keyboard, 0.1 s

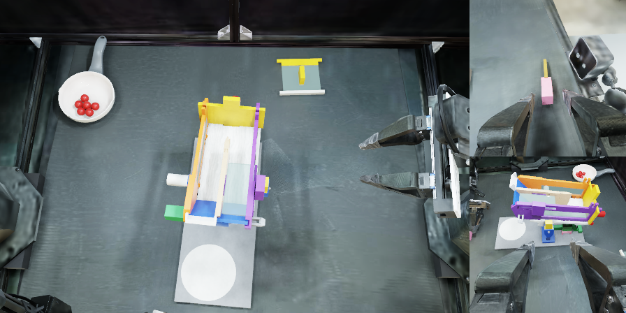R 173 563 198, -87 48 10, 11 0 99, 39. L -67 845 -77, 85 49 -18, -21 -1 -98, 31. Camera 868, -1 94 35, 100 1 0

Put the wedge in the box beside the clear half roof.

L> a1 x1
